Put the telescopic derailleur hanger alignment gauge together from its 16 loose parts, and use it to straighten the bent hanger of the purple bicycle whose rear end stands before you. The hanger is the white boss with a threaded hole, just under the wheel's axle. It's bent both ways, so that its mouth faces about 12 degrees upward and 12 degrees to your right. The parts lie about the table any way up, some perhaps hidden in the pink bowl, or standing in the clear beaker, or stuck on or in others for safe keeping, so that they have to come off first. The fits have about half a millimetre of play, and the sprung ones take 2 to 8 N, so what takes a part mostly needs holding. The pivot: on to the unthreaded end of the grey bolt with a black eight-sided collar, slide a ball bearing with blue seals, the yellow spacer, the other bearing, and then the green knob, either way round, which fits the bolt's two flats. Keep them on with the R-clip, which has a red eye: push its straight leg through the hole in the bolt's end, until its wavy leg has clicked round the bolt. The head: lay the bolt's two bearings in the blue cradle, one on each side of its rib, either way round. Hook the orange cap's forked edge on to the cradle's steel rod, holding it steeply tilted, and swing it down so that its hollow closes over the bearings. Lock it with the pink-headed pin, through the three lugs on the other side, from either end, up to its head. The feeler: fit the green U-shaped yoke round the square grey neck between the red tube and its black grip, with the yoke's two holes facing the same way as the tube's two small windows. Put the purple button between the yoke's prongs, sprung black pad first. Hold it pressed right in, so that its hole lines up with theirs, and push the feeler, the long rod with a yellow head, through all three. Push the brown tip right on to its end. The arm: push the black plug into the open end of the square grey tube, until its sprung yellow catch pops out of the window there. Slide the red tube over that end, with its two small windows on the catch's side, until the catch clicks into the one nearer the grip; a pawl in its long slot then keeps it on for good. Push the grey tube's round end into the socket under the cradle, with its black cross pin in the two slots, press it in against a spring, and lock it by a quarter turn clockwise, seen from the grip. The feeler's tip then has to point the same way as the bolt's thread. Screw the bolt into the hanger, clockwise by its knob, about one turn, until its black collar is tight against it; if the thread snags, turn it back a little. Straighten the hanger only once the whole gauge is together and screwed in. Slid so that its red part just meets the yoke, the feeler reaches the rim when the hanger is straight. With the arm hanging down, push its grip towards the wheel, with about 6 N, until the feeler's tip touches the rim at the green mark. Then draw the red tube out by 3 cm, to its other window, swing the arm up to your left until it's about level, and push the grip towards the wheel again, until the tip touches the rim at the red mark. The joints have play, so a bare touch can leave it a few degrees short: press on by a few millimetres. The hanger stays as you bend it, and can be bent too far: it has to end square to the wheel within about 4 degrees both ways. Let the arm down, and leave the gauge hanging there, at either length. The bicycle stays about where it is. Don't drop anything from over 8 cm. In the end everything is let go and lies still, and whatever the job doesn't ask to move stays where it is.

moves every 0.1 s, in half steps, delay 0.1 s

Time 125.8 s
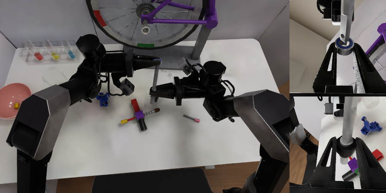C565 R506632317400507500504556583026 L511611331600493499504555583025

L502502496
L500506496
L500508496498500502490
L500510494
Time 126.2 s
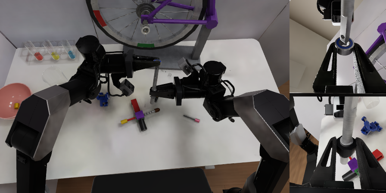C565 R506632317400507500504556583026 L511612331600494500504555584025

L500510492496500502490
L500510494
L500508496
L500504498
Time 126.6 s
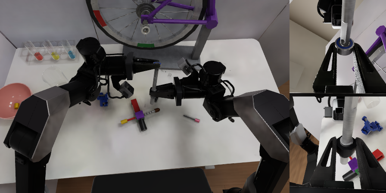C565 R506632317400507500504557582026 L511613330600494500503556583025

hold
hold
hold
L500508496
L498512492
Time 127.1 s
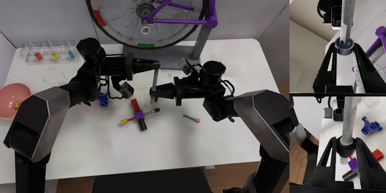C565 R506632317400507500504556582026 L511613330600494500503556583025

L497526484
L497536478
L497546472
L495546472
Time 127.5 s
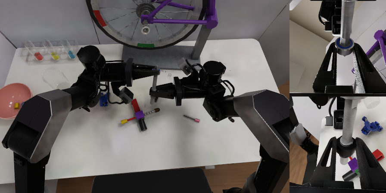C565 R506632317400507500504556583026 L510618327600494500503556583025

L497532480
L499528484
L499524486
L499526488
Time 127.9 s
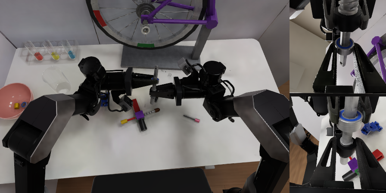C565 R506632317400507500504556582026 L510624323600494500503556583025

L501522490
L500518492502500500490
L500516492504500500490
L500516494
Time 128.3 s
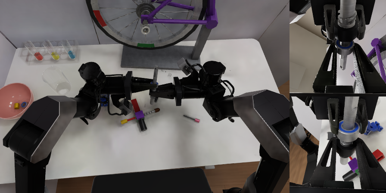C565 R506632317400507500503556583026 L509627321600494500503555584025

L502516494
L502514496
L502512496
L500504500
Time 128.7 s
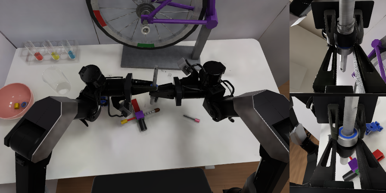C565 R506632317400507500503556583026 L509628320600494500503554584025

L500498502
hold
hold
L502504502
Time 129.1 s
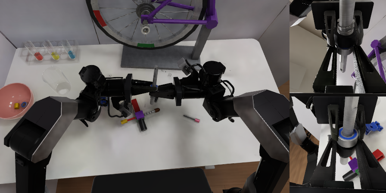C565 R506632317400507500503557582026 L509629320600494500503554584025

L502504502
hold
hold
hold
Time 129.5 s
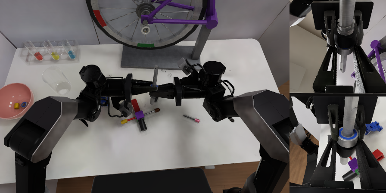C565 R506632317400507500504556582026 L509629320600494500503555584025

L500502500500500500514
L500500500500500500509
L500502500500500500507
hold
hold
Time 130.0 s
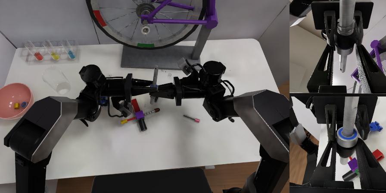C565 R506632317400507500504556583026 L509629320600494500503555584034

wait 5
L484500499
L470500498
L449496511492494500500
L435488525484488501500
L423470550466470500500
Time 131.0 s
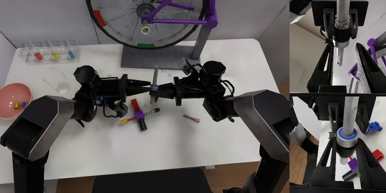C565 R506632317400507500504556583026 L503629321600495502501558582034

L418456570450456501500
L406450571446450497500
L396450567444446495500
L385458556444444491500
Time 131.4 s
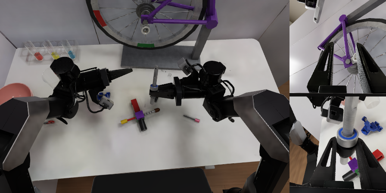C565 R506632317400507500504556583026 L487624334594501533481583552034

L382460544444444489500
L376464530449442485500
L373468517451442483500
L370472501453440482500
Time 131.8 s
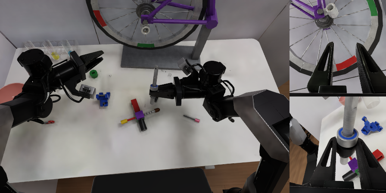C565 R506632317400507500504556583026 L464618343575514565477597505034

L368476491455438482500
L371478477459438480500
L372484467461438476500
L381504476459440474500
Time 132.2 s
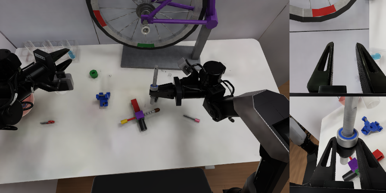C565 R506632317400507500504556583026 L438617342544532584498594465034

L390524488458442470500
L400546503454444466506
L403560509452444463506
L406566505454444464506
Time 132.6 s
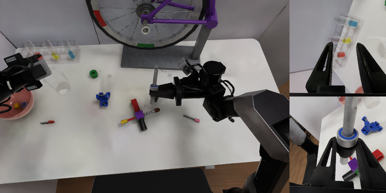C565 R506632317400507500504556583026 L417623340519552583537574445038

L406564499456442466500
L409560487458438466505
L411558481460438468500
L413556469462436470500
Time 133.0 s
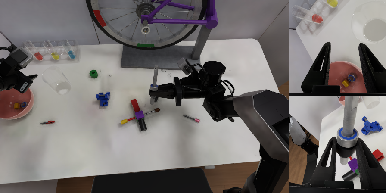C565 R506632317400507500504556583026 L399636338503574567576542450044

L414554463463434472500
L418550454463434474500
L421546450463432476500
L431540446467436480500
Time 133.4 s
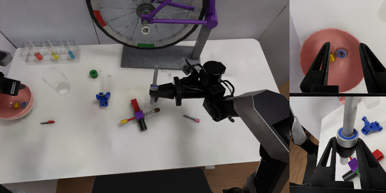C565 R506632317400507500504556583026 L383646330494590544598514485045

L439534447471442484500
L460534462474460491500
L475538479480478493500
L492536492486490495500
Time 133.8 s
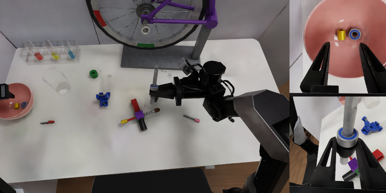C565 R506632317400507500504556583026 L373654321491597522598505518045

L500530498490496497500
L502516500
L500506500
hold
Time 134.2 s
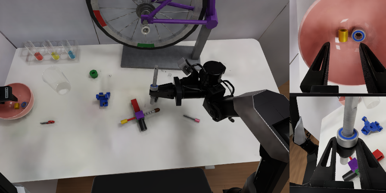C565 R506632317400507500504556583026 L372659321492598517598504520045

hold
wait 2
L500508498496498498484
L498516496492498494484
L498522496490496493491
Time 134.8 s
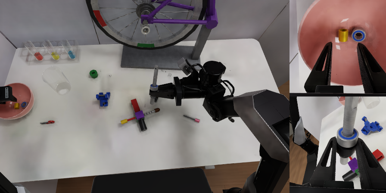C565 R506632317400507500504556583026 L372659320493599515598504521035

L498522498492496494500
L498518498494498494500
L496516498494498494500
L496516496494498496500
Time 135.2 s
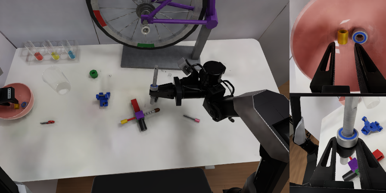C565 R506632317400507500504556583026 L372663320496599510597501522030

L498512498496498498500
L500510498496498496500
L498510498494498496500
L498508498
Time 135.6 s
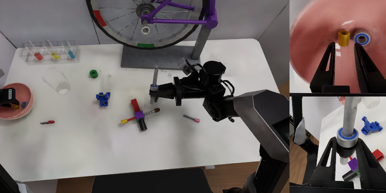C565 R506632317400507500504556583026 L372665319498600506597500523030

L498506500
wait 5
L498500498
hold
L500502498
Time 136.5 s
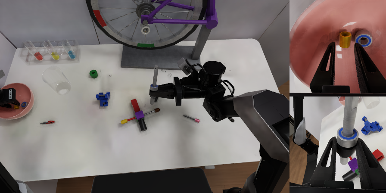C565 R506632317400507500504556583026 L372666319499600505597500524030

L500504498
L500506500
L500510500
L500514500
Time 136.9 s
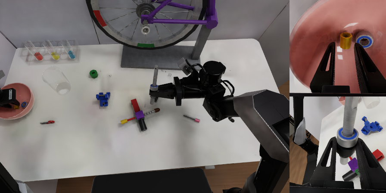C565 R506632317400507500504556583026 L371667320499600505597500524030

L500516498
L500512498
L502506498
L502504500
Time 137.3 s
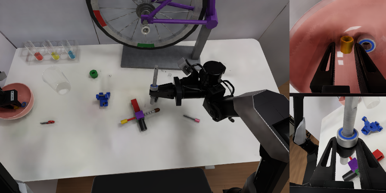C565 R506632317400507500504556583026 L371669319499600505597500524030

L502504500500502500471
L502504500500502500471
L500502500500500500484
L500502500500500500484
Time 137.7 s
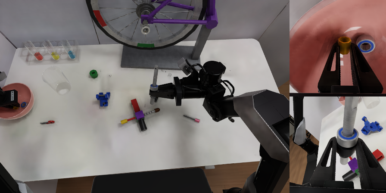C565 R506632317400507500504556583026 L371670320499600506597500524018

L500502500500500500484
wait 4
L500502500500500500514
L500502500500500500505
hold
hold
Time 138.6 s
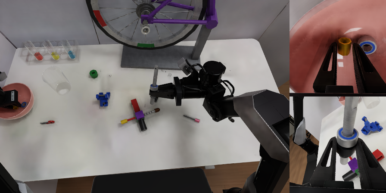C565 R506632317400507500504556582026 L371670320499600506597500524024

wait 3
L500500500
hold
L500502498
L500504500
L500504500500500500478
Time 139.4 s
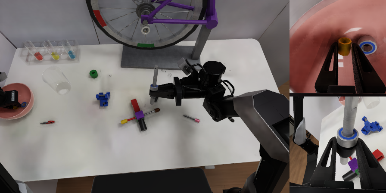C565 R506632317400507500504556583026 L371670319499600506597500524022

L500502500500500500478
L500502500500500500484
L500502500500500500484
L500502500500500500484
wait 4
R492488494508498500490 L500484500502500500490
R485474489514494503490 L500466500504500502490
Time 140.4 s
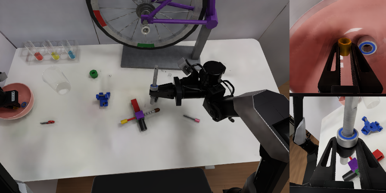C565 R506632317400507500504556583026 L371671320499600506597500524018

R488476491510496503490 L500440500510500505490
R494486496 L498420504518500509490
R498498498 L504400506527502513490
L510392507533504514490
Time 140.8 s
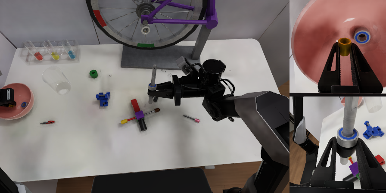C565 R504629316400506498501552585026 L372661319496599512597501524018

L546402506532512500490
L576418510529518489490
L608436512523526479490
L626444513520532471490
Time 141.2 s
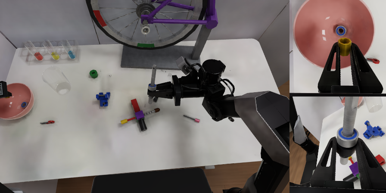C565 R504629316400506498501552585026 L381645321501595532599494516018

L632448513520532469490
L630448513520532469490
L632448513520532469490
L630448513520532471490
